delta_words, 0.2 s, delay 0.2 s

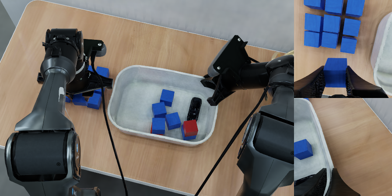R 151 890 472, -60 73 32, 57 11 82, 10. L -159 859 416, -2 100 0, 100 2 -7, 30. Camera 959, 0 90 43, 100 0 0

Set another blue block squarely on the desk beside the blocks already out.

R right 0 close 5 L left 23 down 36 tipnear 5 cw 9 tipleft 2 close 30
